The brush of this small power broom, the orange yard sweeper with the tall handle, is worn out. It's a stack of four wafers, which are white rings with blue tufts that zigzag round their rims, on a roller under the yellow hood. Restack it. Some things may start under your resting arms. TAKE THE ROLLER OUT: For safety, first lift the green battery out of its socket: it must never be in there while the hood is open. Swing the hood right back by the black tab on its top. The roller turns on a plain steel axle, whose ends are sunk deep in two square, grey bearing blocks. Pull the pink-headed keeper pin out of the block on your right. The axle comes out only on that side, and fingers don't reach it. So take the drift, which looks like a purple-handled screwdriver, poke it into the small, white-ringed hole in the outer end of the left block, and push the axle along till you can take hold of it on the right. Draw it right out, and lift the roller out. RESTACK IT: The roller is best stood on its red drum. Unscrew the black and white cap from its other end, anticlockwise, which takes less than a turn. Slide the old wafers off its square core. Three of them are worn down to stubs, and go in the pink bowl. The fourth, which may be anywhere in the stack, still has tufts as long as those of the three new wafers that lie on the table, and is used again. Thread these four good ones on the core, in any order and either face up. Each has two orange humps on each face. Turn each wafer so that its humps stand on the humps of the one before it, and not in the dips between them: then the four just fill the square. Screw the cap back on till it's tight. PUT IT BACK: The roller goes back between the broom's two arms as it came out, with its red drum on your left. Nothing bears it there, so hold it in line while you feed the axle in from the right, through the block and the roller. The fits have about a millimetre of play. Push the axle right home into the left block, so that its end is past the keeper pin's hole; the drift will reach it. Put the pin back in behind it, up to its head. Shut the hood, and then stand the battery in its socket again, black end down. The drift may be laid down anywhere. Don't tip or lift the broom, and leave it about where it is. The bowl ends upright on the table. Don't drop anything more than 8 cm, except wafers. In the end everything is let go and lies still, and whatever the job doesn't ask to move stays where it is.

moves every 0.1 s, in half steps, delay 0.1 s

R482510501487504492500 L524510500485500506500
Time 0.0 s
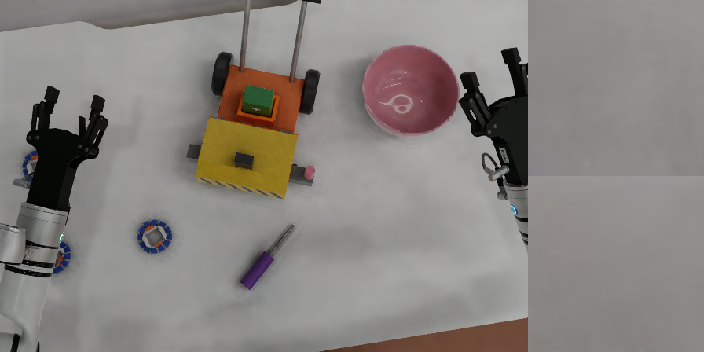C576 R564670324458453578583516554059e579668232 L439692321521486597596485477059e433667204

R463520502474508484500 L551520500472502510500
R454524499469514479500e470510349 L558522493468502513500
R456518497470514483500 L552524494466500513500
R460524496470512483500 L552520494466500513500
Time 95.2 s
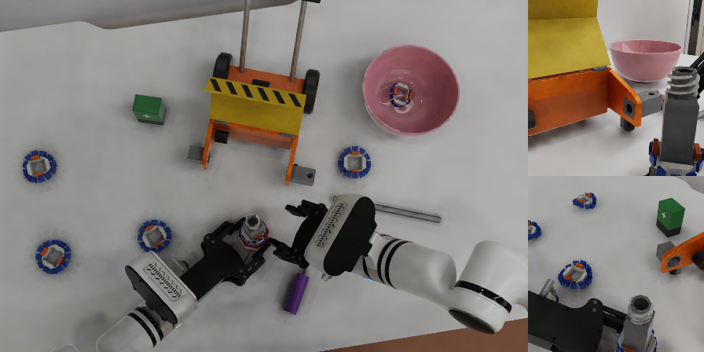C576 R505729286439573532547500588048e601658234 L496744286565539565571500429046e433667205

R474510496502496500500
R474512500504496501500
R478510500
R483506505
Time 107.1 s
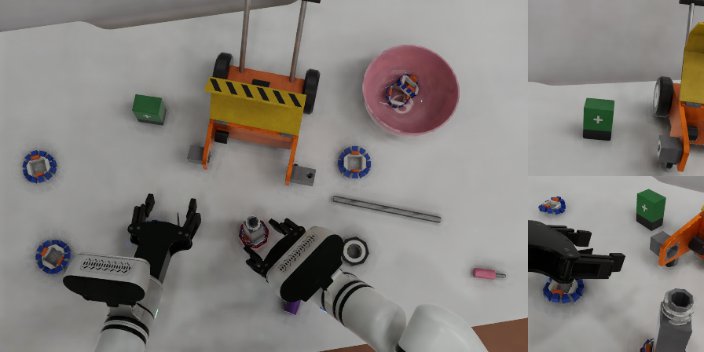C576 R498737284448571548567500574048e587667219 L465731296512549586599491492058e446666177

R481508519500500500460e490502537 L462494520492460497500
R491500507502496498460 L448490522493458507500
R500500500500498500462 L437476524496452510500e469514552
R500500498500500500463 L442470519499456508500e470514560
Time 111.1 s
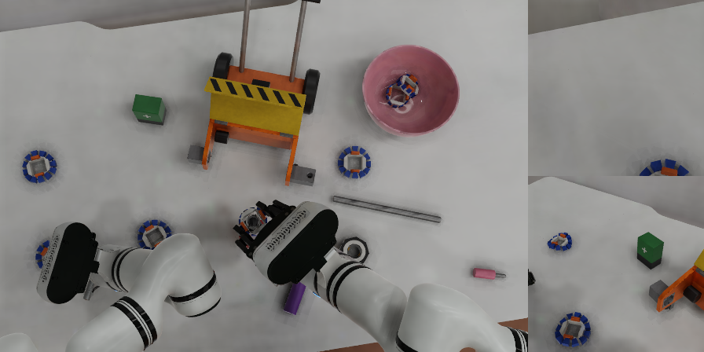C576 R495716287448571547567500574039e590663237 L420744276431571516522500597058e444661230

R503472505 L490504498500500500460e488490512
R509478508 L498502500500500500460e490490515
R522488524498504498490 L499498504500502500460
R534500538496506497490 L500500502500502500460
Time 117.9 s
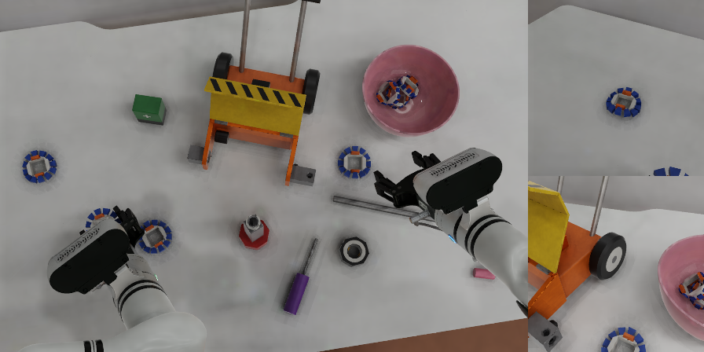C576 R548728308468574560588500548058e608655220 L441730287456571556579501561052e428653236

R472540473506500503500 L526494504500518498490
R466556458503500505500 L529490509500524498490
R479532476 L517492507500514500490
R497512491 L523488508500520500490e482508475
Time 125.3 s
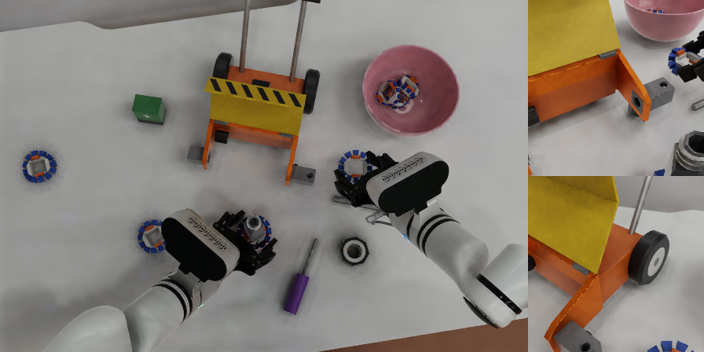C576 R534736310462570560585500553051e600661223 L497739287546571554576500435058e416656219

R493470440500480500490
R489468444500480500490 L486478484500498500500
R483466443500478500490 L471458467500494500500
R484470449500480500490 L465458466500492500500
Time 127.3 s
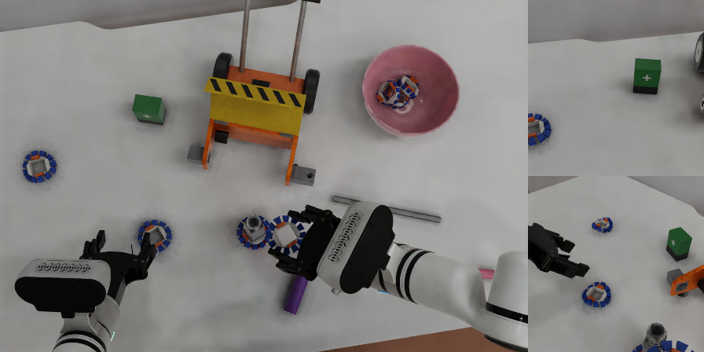C576 R506713281437571531545500590051e610648240 L448726281501571571600500499058e415656182

L434502520500474500500
L436500522500476500500
L437502526500474500500
L438504531500472500500
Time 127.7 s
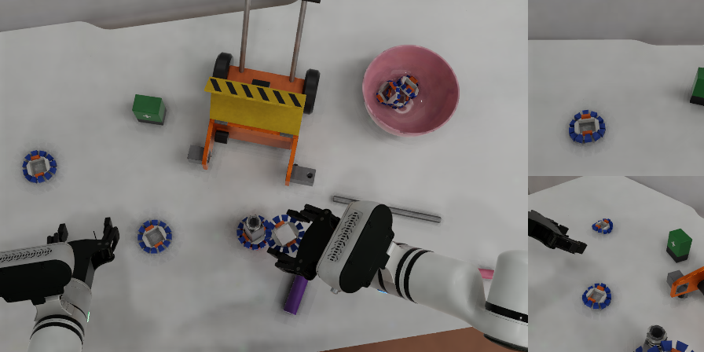C576 R506712281437571531544500590051e610648241 L434727285487571570598500518058e417657183

L449506528500476500500
L457514530500476498500e532526527
L462520532500474498500e539528533
L473520528500476498500
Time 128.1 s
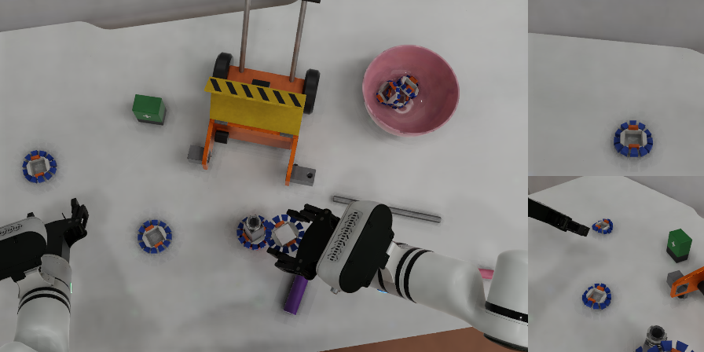C576 R506712281437571531544500590051e610648241 L422729291474571566593500537058e421661188

L491508519500490500500
L497512516500492500500
L495518517500488500500
L499516518500490500500
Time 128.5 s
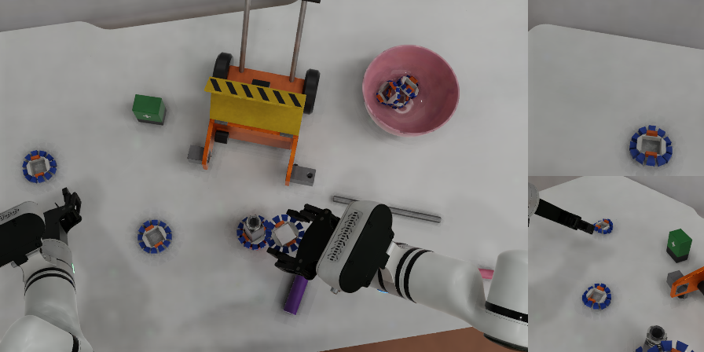C576 R506712281437571531544500590051e610648241 L419732295467571562589500546058e426664194

L501512516500492500500e503502531
L500510514500492500500e495498530
L498508514500496502500
L498508512502496500500
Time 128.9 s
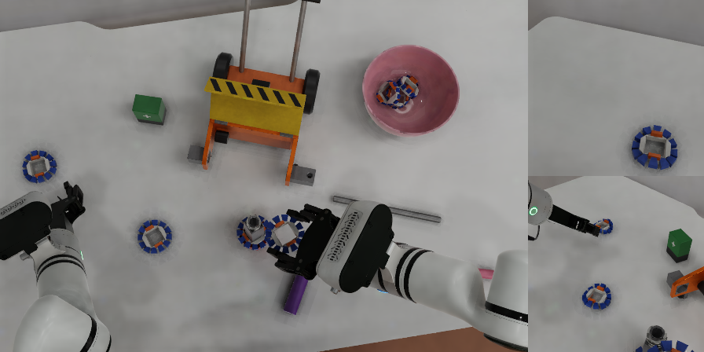C576 R506712281437571531544500590051e610648241 L418735297463571560585500552058e428666199

L500508510502494500500
L500508510500494500500
L503504509e486494524
L501500504e481492517
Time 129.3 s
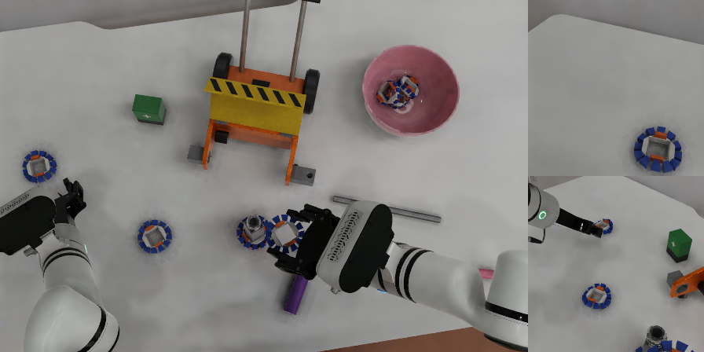C576 R506712281437571531544500590051e610648241 L418737299461571559583500556058e430666202

L497496504
hold
hold
hold
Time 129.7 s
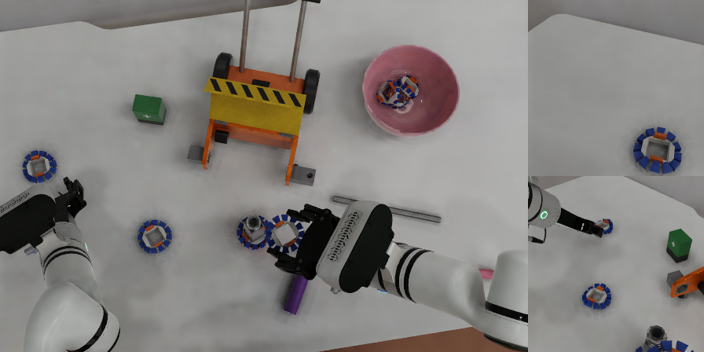C576 R506712281437571531544500590051e609648241 L418737299461571559583500556058e428665205

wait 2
R487502506500498500490 L484510524
R471504514500496500490 L470522548
R471502514 L469518544
R469500515502496500490 L478516535
R463502518500496500490 L478518533
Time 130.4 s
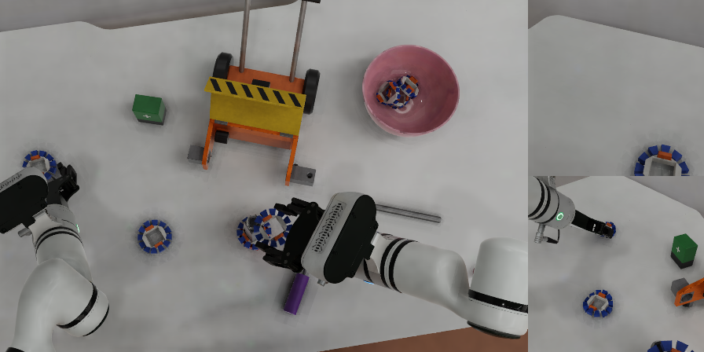C576 R501713283436571530543500590051e606649245 L413741306461571559583500555058e427664211

R467506515500496500490 L479518531
R476510510 L481516529e496486540
R487514504 L491510517500500500460e492488527
R494516499 L495500507500502502460
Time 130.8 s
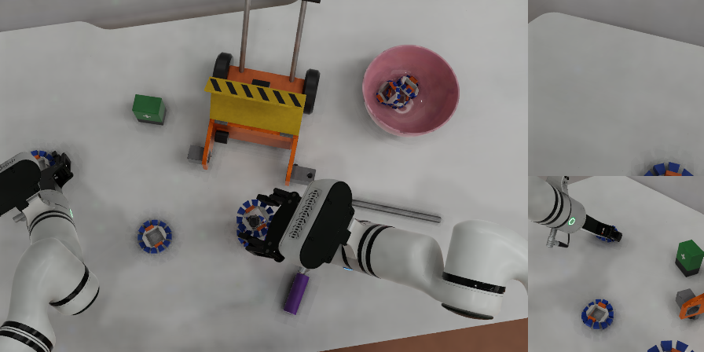C576 R496715286436571529541500591051e601651250 L410744312461571559583500556055e427662217

R500518498 L498500502500500500460
R500520498 L498502500500500500460
R500522498 L500502500500500500460
R500526498
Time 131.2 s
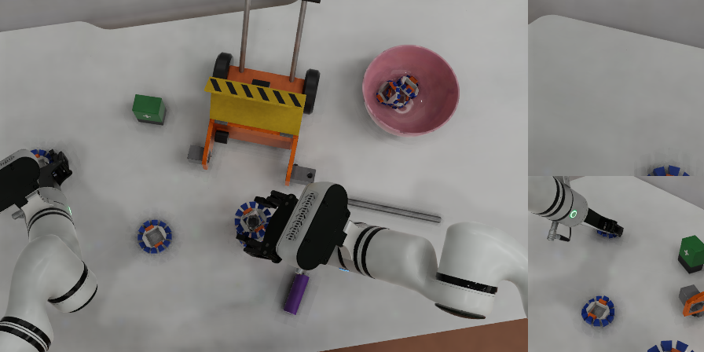C576 R495718286436571529541500591051e600652249 L409744312461571559583500556052e426661218

R500530498
R500534498
R500536498 Le491494507
R500532498 Le491492509
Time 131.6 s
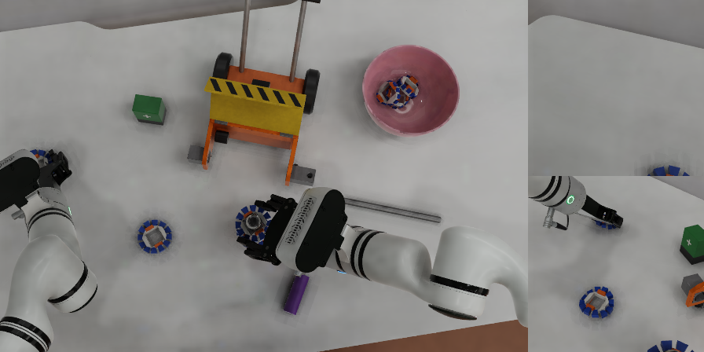C576 R495725286436571529541500591051e599654247 L409744313461571559583500556052e426661219

R500528498
R500522498
R500514498
R500512500
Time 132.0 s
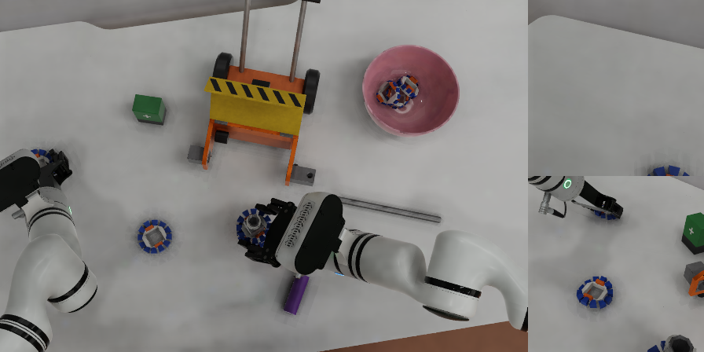C576 R495730286436571529541500591051e597655246 L409744313461571559583500555052e425661219

R500514498
R500514498
R498514498
R500514498
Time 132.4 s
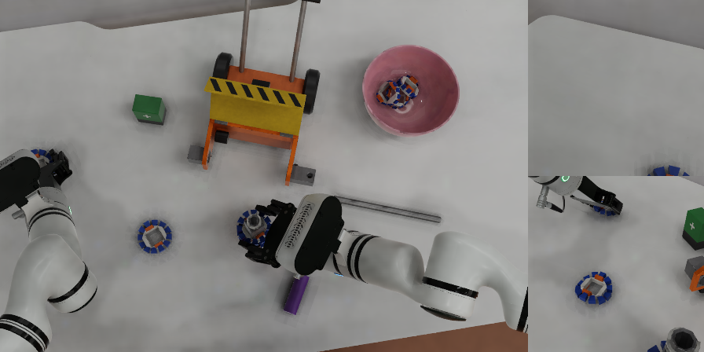C576 R495732287436571529541500591051e597656246 L409744313461571559583500555052e425661220

R500508498
Le493494505
Le493494505
hold
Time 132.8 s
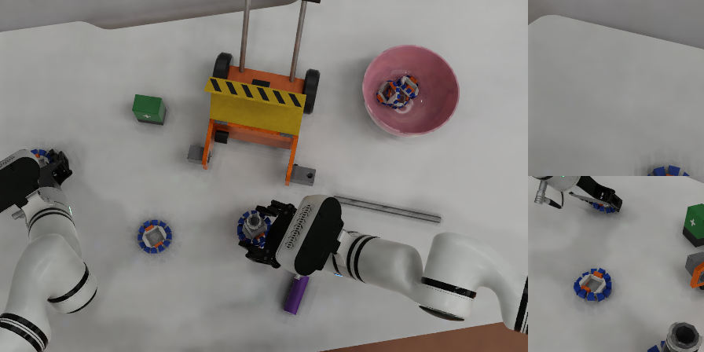C576 R496734287436571529541500591051e596656246 L409744313461571559583500556052e425660220

hold
hold
hold
R500500500500498498514 L504480499500502500490
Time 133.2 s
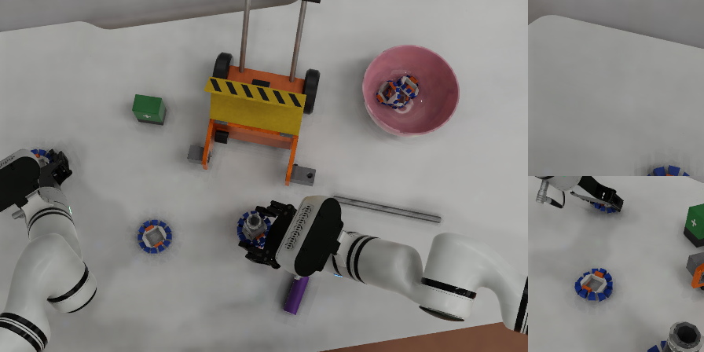C576 R495734286436571529541500591051e596656246 L409744313461571559583500556052e424660220

R500500500500498498509 L509462495500504500490
R500500500500500500507 L523458494502512500490
L535470485502518500490
L550476478500524500490
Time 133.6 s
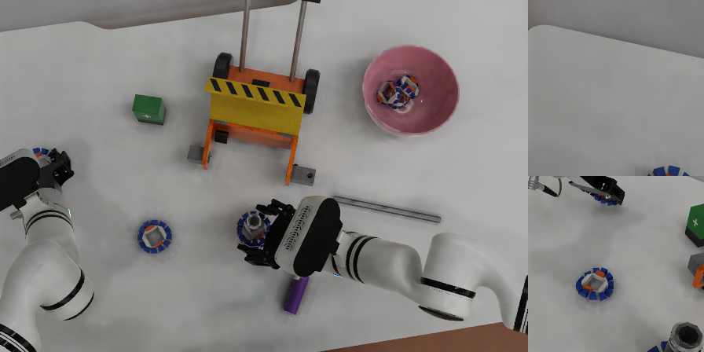C576 R495734286436571529541500591058e596656246 L413738311464571561586500550052e420659217

L557476475500528500490
L548482479502522500490
R515484494502498500500 L546482479502522500490
R528468488502496498500 L556478477500528500490
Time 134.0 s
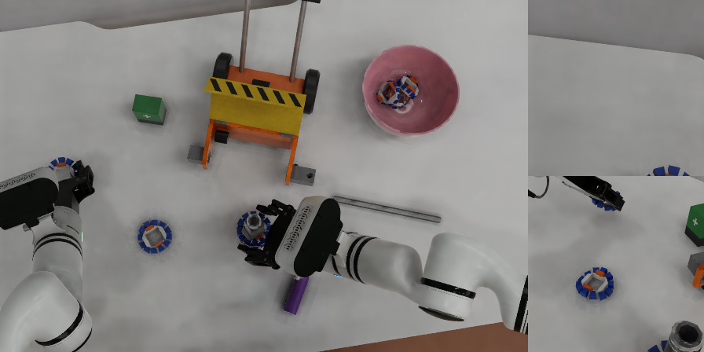C576 R496733286435571529540500592058e597656246 L424735306475571566594500535052e415657210

R530476489 L548480481500524500490
R526486492503488494500 L548480479500524500490
R527492494505478493500 L559478475502528500490
R520492499505480493500 L550482480502524500490e487492480
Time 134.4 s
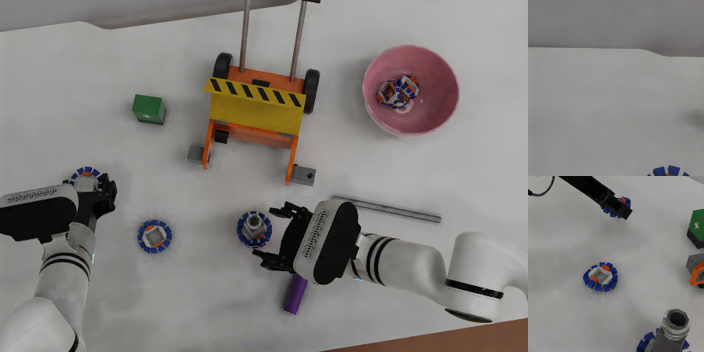C576 R501729284436572526533496594058e602650249 L435731301488571569599500517052e411655206

R516498501505480493500 L548482479500524500490
R512502498508474491500 L558478477500526498490
R514504502506480491500 L550480480500522498490
R514504504505480493500 L550480480500524500490
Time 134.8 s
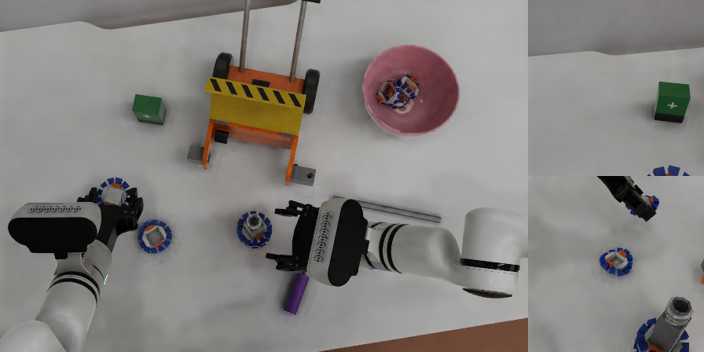C576 R504728283436575518517490598058e603639259 L446727297501571570600500499052e407652204

R514504502508474491500 L559478475502528500490
R513502506508478491500 L553478482502524498490
R512502504507478493500 L550480482500524500490
R516504503508474491500 L558478477500528500490
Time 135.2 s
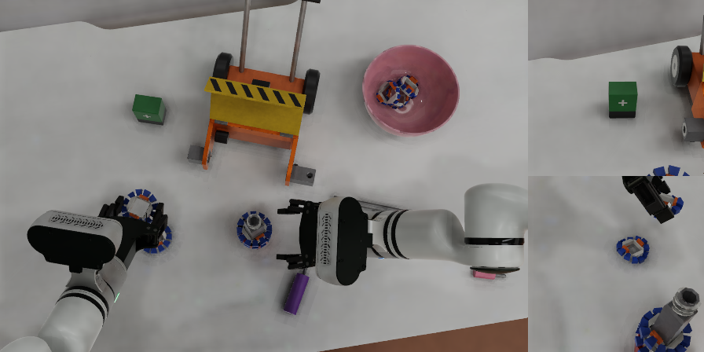C576 R507729283438578511499485599058e598630269 L456724292513571569598500482052e404649204

R513502506508478491500 L554478480502524498490e491488507
R509502506507478493500 L552478480502524500490
R514506500504476490500 L559478475500528500490
R516506503499484492500 L553478482500524500490
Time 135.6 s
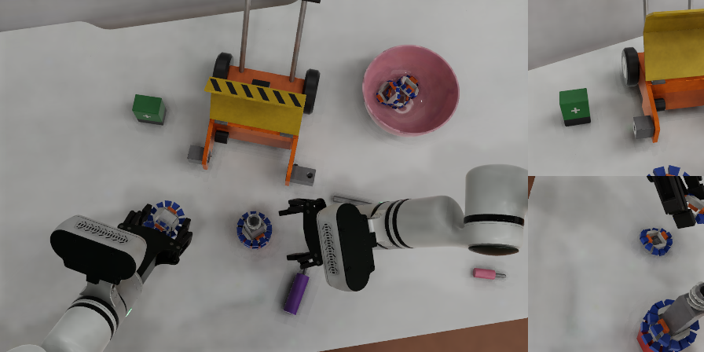C576 R509730284442581506478477595058e594624274 L467720286525571565593500464052e402646207

R514504502499484494500e524530478 L552478482502524500490
R516506499499482492500e522534477 L561476475502530500490
R515506496501484492500 L552480478500524498490
R511504498503480492500 L552478482502524498490
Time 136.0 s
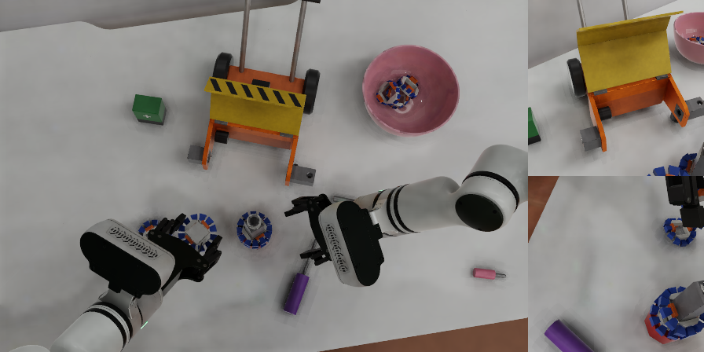C576 R512731284447585500463476590058e596627271 L479716282536571560585500448052e401642213

R512506498506474491500 L561478475502528500490
R508504501505480493500e497516495 L554478478500524500490
R510504500506478491500e497516495 L526488492500512500490
R519508497508470489500 L506496501e499504492
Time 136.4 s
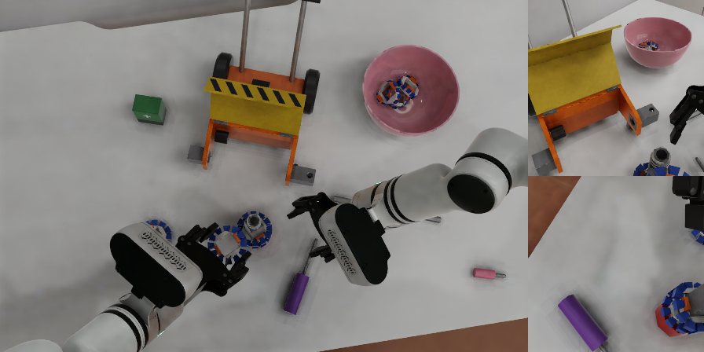C576 R515732284452588495447475581058e595628272 L488713277545571553576500435052e401640219

R518506499508466487500 Le501508484
R516506501508466487500
R514506500510466487500
R518506499510466487500
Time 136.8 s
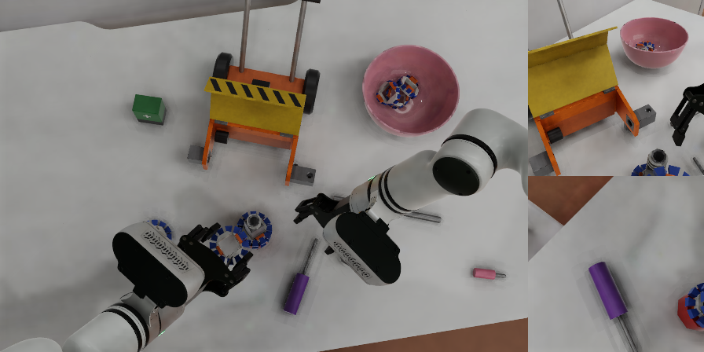C576 R519733285462592491426476563058e591627274 L489713277546571553576500435052e401641218

R518506499510464487500e481504505
R520508501508466487500e481508505
R518508501508466487500
R518506501510466487500
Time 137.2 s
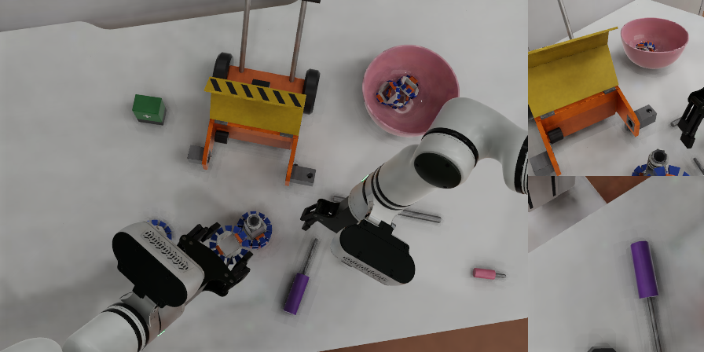C576 R523734285473596489410479539058e587627275 L489713277546571553576500435052e401641218

R518506499510466487500
R518506499510466485500
R516506499510464487500e481508503
R516506499510464487500e486514500 Le500506490
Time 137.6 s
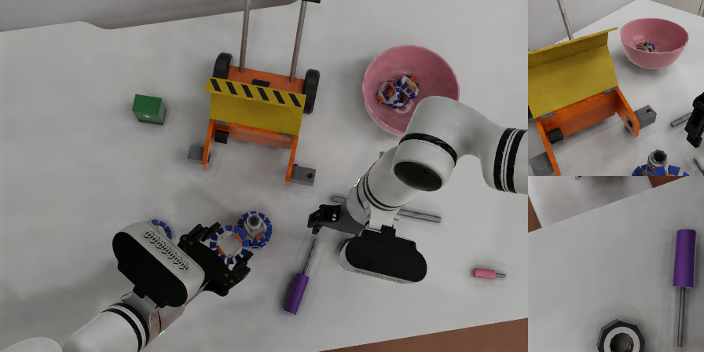C576 R527735286485599492402486514058e582625277 L489713277546571553576500435052e401641218

R511504498505482493500 Le500506488
R507502497503482494500
R510504500506476491500
R512506500508478491500
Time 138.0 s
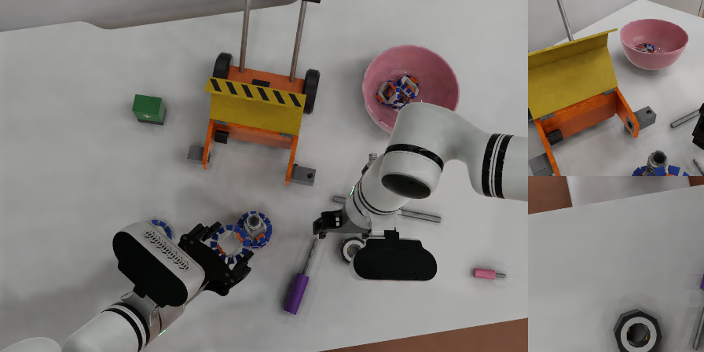C576 R529736286492600495400492496058e580627278 L489713278546571553576500435052e401641217

R511504498507478493500e497514495
R512504498506476491500e497518495
R511506496506478491500
R505504497503488496500
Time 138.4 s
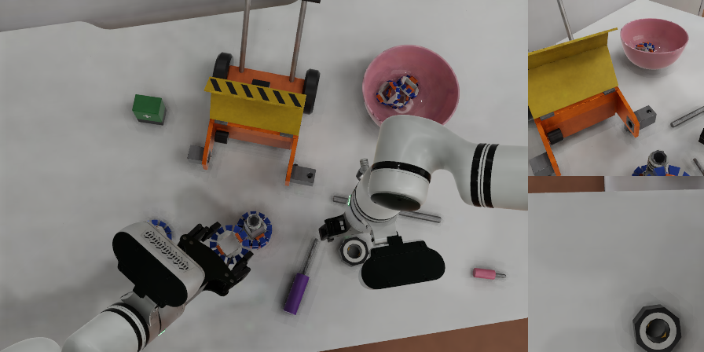C576 R532737286499600500402499479058e578628277 L489713277546571553576500435052e401641217

R500500498
hold
hold
hold
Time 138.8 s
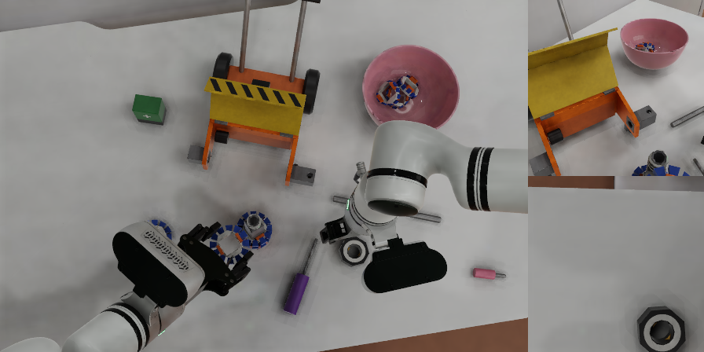C576 R532737286500600500403500475058e578628278 L489713277546571553576500435052e402642217

L512500516
L525502530
L536500538
L537500536502500498490
L528504529
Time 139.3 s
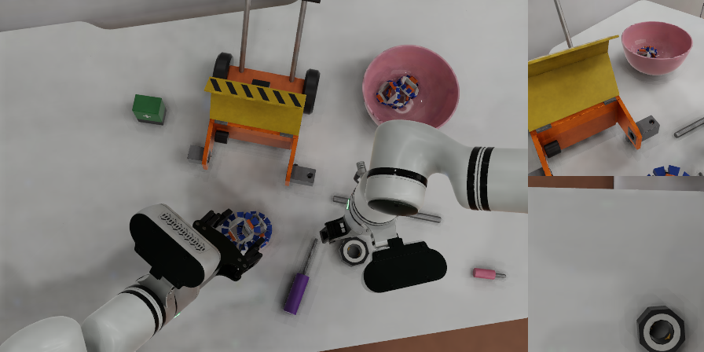C576 R532737286500600500403500475058e578628278 L493713283546571553576500435052e405643223

L519510519
L511514510
L506514503
L502518500
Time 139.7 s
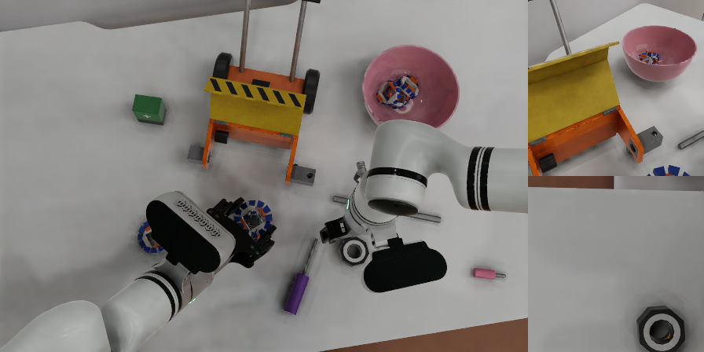C576 R532737286500600500403500475058e578628278 L497716287546571554576500435052e409646225

L500522498
L500524498
L500526498
L500528498
